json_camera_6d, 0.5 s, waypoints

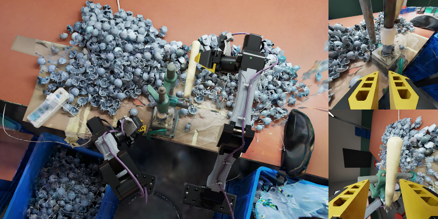R 130 -169 1195, -86 -16 48, 46 15 87, 57. L -88 61 1340, 77 -37 52, 56 79 -26, 15. Camera 1378, 0 -30 -95
{"right": {"position": [0.130, -0.169, 1.195], "rotation": [0.214, -0.975, 0.050, 0.462, 0.146, 0.875], "gripper": 0.057}, "left": {"position": [-0.088, 0.061, 1.340], "rotation": [0.317, -0.489, -0.813, 0.559, 0.789, -0.257], "gripper": 0.015}}

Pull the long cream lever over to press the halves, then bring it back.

{"right": {"position": [0.140, -0.168, 1.216], "rotation": [0.227, -0.969, 0.103, 0.459, 0.200, 0.866], "gripper": 0.058}, "left": {"position": [-0.088, 0.061, 1.340], "rotation": [0.317, -0.488, -0.813, 0.558, 0.789, -0.256], "gripper": 0.014}}
